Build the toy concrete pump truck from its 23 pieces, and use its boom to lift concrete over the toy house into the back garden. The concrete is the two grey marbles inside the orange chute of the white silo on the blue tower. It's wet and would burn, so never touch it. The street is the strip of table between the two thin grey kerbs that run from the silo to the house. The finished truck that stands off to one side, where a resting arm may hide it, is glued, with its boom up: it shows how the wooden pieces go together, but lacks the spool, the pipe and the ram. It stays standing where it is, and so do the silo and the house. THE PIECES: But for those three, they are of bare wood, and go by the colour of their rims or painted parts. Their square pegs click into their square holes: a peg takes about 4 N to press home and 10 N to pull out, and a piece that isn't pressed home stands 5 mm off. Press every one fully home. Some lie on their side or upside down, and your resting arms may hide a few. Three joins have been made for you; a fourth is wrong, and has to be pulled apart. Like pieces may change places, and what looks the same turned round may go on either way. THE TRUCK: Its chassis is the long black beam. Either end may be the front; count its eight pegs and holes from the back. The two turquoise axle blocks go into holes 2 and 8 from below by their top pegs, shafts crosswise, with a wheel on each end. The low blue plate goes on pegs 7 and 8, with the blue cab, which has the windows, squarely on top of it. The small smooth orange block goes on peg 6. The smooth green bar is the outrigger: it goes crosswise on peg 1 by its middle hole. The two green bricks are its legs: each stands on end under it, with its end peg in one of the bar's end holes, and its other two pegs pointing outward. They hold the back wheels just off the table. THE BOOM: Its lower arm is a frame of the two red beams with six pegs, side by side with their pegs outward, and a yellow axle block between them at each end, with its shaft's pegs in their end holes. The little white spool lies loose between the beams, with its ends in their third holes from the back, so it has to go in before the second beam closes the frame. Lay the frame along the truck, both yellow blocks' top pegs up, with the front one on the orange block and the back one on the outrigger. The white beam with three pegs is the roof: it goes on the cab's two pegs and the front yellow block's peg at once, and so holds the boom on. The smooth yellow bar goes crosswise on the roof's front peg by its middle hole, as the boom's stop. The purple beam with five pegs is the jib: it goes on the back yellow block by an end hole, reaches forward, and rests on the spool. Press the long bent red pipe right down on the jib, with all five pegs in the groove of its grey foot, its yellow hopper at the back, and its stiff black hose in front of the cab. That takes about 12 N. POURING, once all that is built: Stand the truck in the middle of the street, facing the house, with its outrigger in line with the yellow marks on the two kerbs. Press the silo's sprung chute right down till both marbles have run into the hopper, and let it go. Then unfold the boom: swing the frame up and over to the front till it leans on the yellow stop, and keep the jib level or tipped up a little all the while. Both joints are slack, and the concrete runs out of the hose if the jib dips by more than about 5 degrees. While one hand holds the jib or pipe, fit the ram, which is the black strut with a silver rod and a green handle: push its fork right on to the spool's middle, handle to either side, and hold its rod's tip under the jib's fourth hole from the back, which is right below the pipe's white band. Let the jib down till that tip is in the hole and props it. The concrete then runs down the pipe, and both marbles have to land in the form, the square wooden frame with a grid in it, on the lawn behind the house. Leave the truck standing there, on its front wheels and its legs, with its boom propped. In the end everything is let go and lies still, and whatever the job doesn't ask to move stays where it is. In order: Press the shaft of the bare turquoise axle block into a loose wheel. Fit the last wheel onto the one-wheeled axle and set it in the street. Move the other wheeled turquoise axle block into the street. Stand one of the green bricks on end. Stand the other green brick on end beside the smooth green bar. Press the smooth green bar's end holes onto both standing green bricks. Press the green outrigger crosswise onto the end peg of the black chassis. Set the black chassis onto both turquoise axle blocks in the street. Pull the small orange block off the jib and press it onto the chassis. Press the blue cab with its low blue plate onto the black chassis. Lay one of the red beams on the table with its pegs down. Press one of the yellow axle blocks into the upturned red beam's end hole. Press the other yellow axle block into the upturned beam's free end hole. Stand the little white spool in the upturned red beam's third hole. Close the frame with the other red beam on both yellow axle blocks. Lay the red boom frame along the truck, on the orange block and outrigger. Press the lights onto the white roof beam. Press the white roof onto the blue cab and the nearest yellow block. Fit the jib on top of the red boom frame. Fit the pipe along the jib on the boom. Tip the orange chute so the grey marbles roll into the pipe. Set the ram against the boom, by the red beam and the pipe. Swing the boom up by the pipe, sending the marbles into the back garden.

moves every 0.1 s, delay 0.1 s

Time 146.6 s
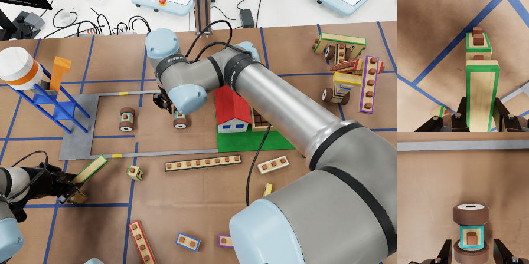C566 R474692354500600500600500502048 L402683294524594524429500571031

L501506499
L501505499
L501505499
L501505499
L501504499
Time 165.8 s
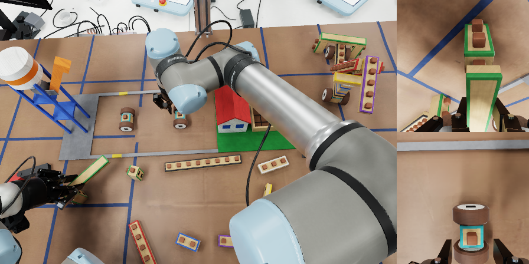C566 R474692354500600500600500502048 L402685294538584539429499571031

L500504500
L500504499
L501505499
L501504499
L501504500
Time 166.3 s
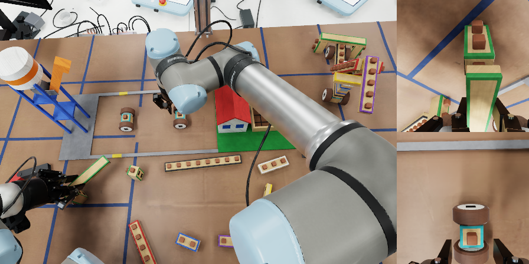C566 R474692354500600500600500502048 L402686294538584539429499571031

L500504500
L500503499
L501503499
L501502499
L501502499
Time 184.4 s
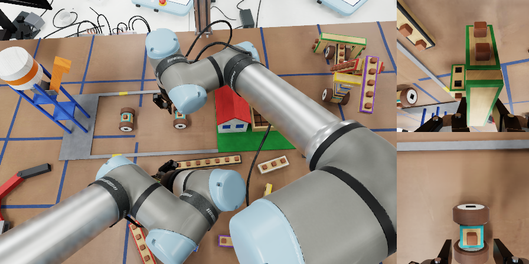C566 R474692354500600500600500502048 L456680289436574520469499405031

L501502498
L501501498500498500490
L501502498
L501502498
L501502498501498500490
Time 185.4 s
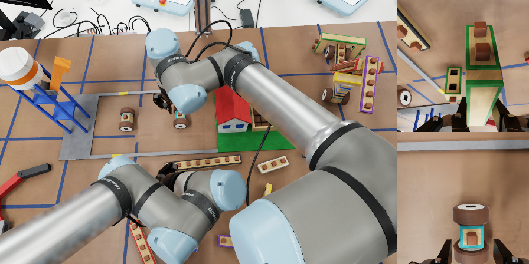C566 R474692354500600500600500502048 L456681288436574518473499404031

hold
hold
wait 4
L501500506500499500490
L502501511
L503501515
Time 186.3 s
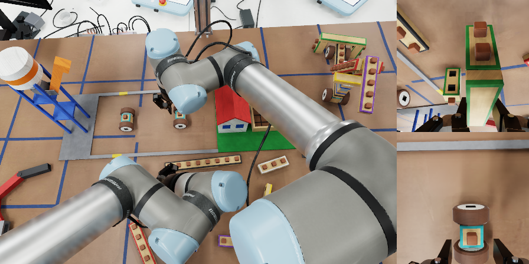C566 R474692354500600500600500502048 L456682287435574518473499404031

L503502518500499499490
L504503518
L504503518
L504503516
L503502515
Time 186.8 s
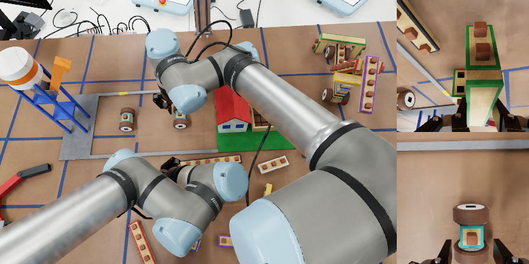C566 R474692354500600500600500502048 L457682292436575517474499403031

L503502513499499499490
L502502512
L502502511
L502502509
L501502508
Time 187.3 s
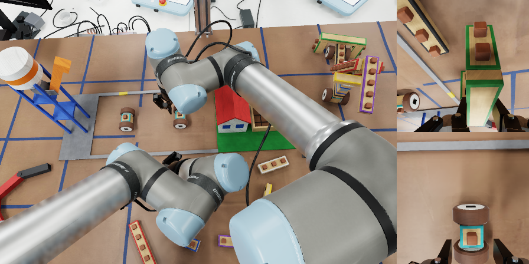C566 R474692354500600500600500502048 L458683295436575516474499403031

L501503506
L501504505
L501504505
L500505504
L500504504
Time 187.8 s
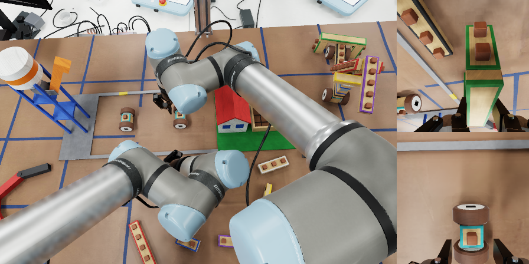C566 R474692354500600500600500502048 L459684297436575516475498403031

L500504503
L500503503
L500503502
L500503502
L500503502
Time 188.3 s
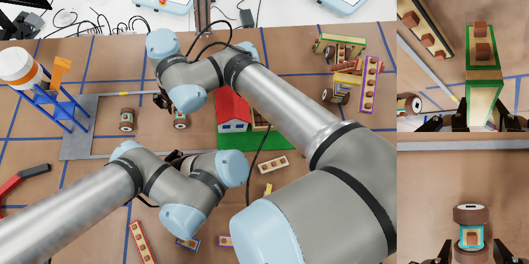C566 R474692354500600500600500502048 L459685297436575516475499403031

L499503501
L499503501
L499503501
L499504501
L499504501
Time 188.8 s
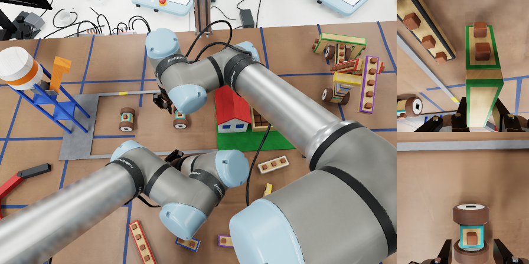C566 R474692354500600500600500502048 L459686298436575516475499403031

L499503500
L499503500
L499503500
L499502500
L499502500
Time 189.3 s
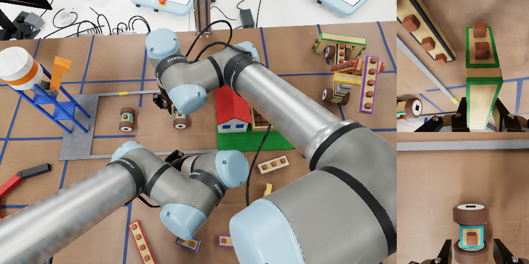C566 R474692354500600500600500502048 L459687298436575516475499403031

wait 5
L499497500
L499494499
L499493495
L498491491
L498491489
L498492487
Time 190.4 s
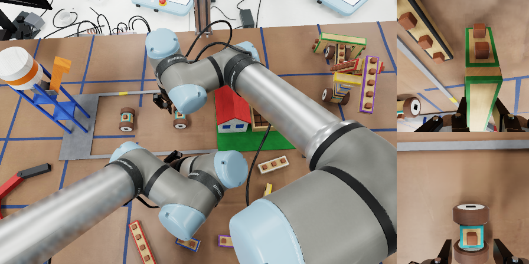C566 R474692354500600500600500502048 L458686297436575515475498403031

L498493488
L499494488
L499495489
L499496489
L499497490
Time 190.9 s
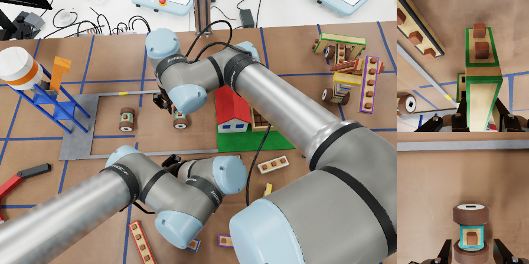C566 R474692354500600500600500502048 L457685293436575515475498403031

L499497491
L499497492
L500497492
L500498493
L500498494
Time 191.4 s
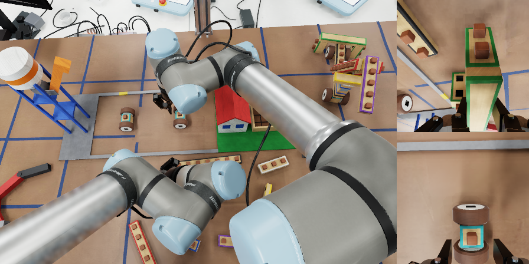C566 R474692354500600500600500502048 L456684291436575515475498403031

L500498494
L500498495
L500498495
L500498495
L500498496
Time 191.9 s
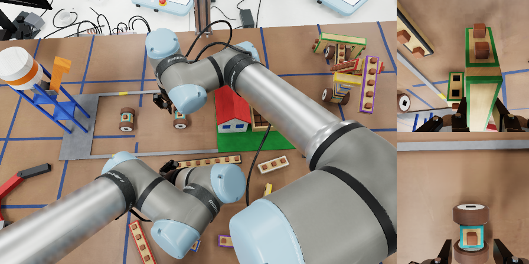C566 R474692354500600500600500502048 L456684289436575515475498403031

L500498496
L500498496
L500498495
L500498495
L500498495
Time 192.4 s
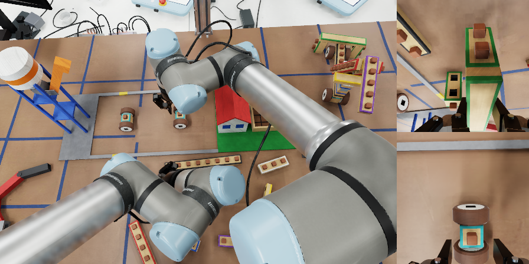C566 R474692354500600500600500502048 L456684288436575515475498403031

L501498495
L501499497
L501499498
L501499498
hold
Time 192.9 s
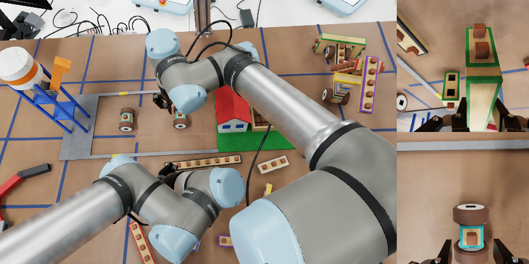C566 R474692354500600500600500502048 L456684287436575516475499403031

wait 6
L501500506
L502501511
L503501515500501499490
L504502518
L504502518
L504502517
L503502516
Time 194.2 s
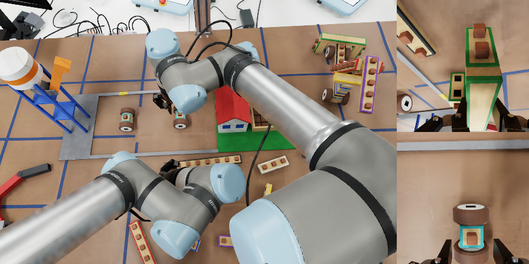C566 R474692354500600500600500502048 L457684290437576516474499403031

L503501515
L503501513
L502501512
L502501511
L502501510
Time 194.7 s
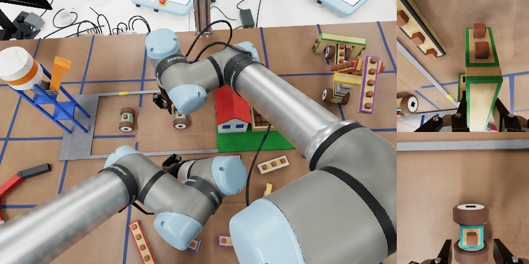C566 R474692354500600500600500502048 L458684294437576516474499404031

L502501509
L501502508
L501503507
L501503506
L501504506
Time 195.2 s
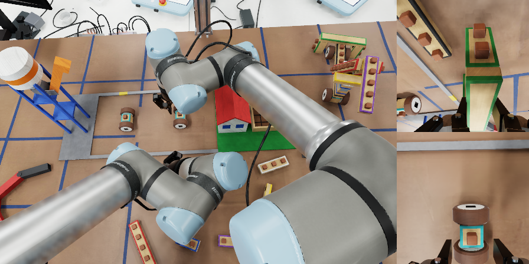C566 R474692354500600500600500502048 L459685296437576516474499404031

L501503505
L500503505
L500503504
L500503503
L500503503
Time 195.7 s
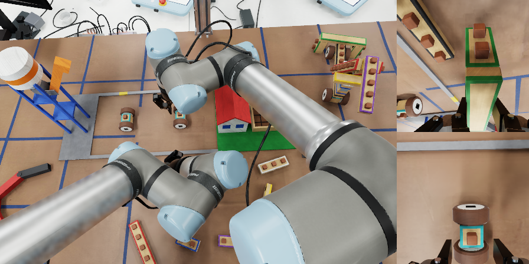C566 R474692354500600500600500502048 L459685297437576516474499404031

L500503502
L500503502
L500504502
L499504502
L499505502
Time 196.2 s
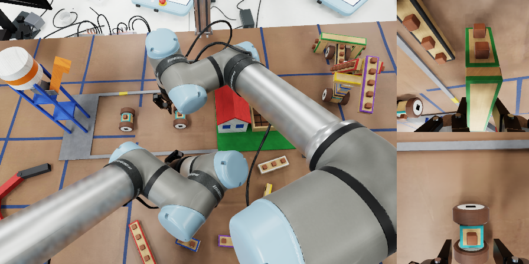C566 R474692354500600500600500502048 L459686298437576516474499404031

L499504501
L499504501
L499503501
L499503501
L499502501
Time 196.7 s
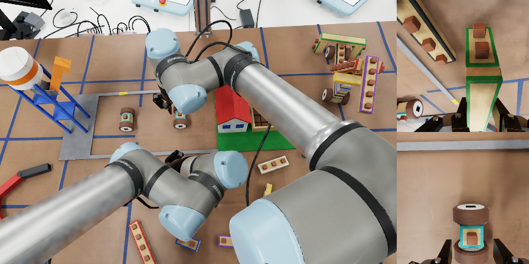C566 R474692354500600500600500502048 L459687298437576516474499404031

L499502501
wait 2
L499501500
L500501500
L500502500
L500503500
L500503499
L500503499
L500503499
L500503500
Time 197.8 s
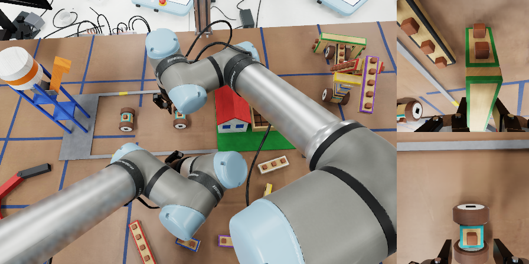C566 R474692354500600500600500502048 L459689298437576516474499404031

L501504500
L501504499
L501505499
L500500500
hold
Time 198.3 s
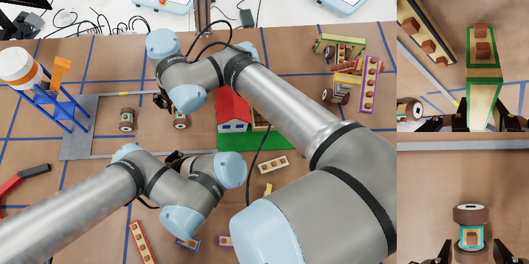C566 R474692354500600500600500502048 L459689298437576517474499404031

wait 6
L501501499
L501501499500500499490
L501502498
L501503498501500498490
L501504497501500497490
L501504497500500497490
L501504497
L501503497
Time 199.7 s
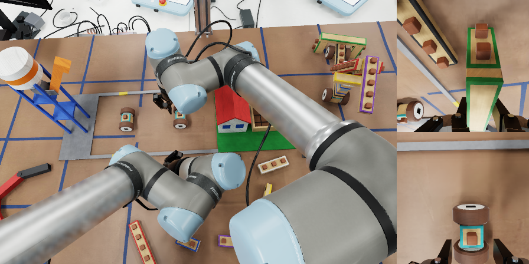C566 R474692354500600500600500502048 L459689299438576518473501404031

L501503497
L501503497
L501503497
L501503497
L501503497
L501502498
L501502498
L502503498
L502503498
L502503498500500498490
L502503498
L502504498
L502504497
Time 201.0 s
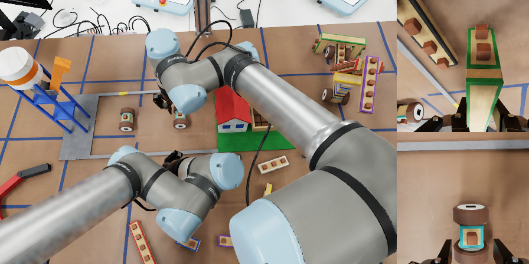C566 R474692354500600500600500502048 L459689299439577518473501404031

L502503497
L502503497
L502503497
L502503497
L502503497
L502503497
L502503497
L502503497
L502503497499499498490
L502503497
L502504497500500497490
L502504497
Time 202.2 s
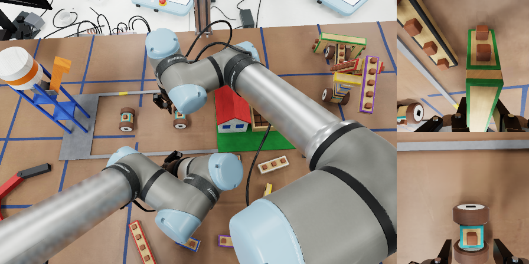C566 R474692354500600500600500502048 L459690298440578518473502404031

L502504497
L502504497
L502504497
L502504497
L502503497
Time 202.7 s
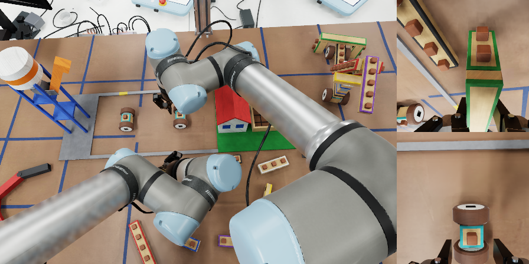C566 R474692354500600500600500502048 L459690298441578519473503404032

L502503498
L502503498
L502503498
L502503498
L502503498
L502499498
L501496498
L501489494500500498490
L500482491
L498481487
L497484483
L497488480
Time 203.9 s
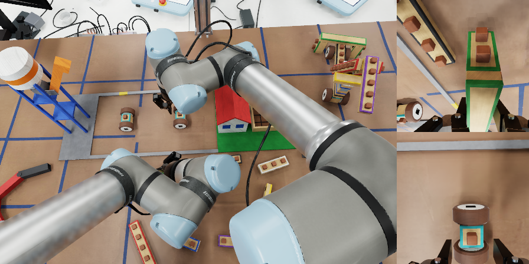C566 R474692354500600500600500502048 L458687297442579519473503404032

L497491479
L497493480
L497494482
L497495484
L498496485
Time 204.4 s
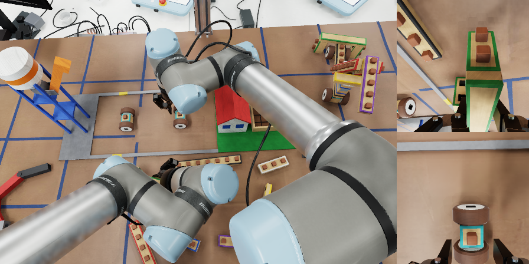C566 R474692354500600500600500502048 L457685291442579519473503404032

L498497486
L498497487
L499497488
L499498489
L499498490
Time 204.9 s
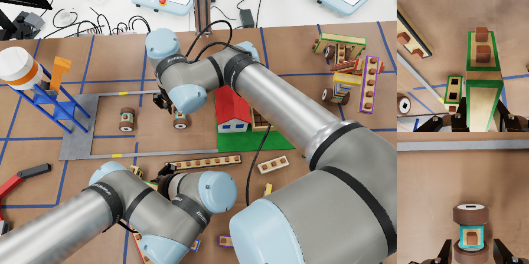C566 R474692354500600500600500502048 L456684287442579519473503404032

L499498491
L499498492
L500498493
L500498493
L500498494
